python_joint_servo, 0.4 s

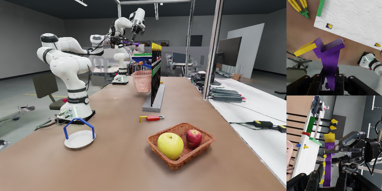R joints -18 -75 77 -112 -3 144 -29, 185 117 539, 97 22 -8, 3 22 98, 38. L joints -32 -24 -12 -112 -28 89 -61, 221 143 527, -28 -30 -91, 35 -92 19, 26. Camera 556 -1301 454, -14 94 -32, 99 14 0
right.servo_j([-0.313, -1.301, 1.340, -1.963, -0.047, 2.515, -0.500])
right.gripper.move(0.038)
left.servo_j([-0.562, -0.416, -0.208, -1.961, -0.494, 1.550, -1.059])
left.gripper.move(0.026)

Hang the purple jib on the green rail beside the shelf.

right.servo_j([-0.317, -1.272, 1.355, -1.948, -0.040, 2.516, -0.498])
right.gripper.move(0.000)
left.gripper.move(0.000)
